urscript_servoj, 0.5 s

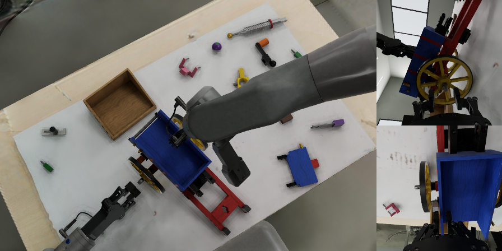R joints 104 27 -124 -102 -26 -21 48, 431 -67 153, 27 8 -96, -27 96 0, 12. L joints -37 35 89 -45 61 -46 66, 393 96 62, 26 -97 2, -22 -8 -97, 33. Camera 189 64 1038, 27 -16 -95, -51 -86 0
servoj([1.8083, 0.4779, -2.1676, -1.7717, -0.4471, -0.3704, 0.8423]) # right
rq_move(212) # right
servoj([-0.6529, 0.6091, 1.5618, -0.7848, 1.0623, -0.8026, 1.1468]) # left
rq_move(135) # left

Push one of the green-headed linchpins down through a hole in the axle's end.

servoj([1.8314, 0.4916, -2.1586, -1.7898, -0.4211, -0.3865, 0.8616]) # right
rq_move(213) # right
servoj([-0.6527, 0.6091, 1.5610, -0.7848, 1.0623, -0.8026, 1.1460]) # left
rq_move(138) # left
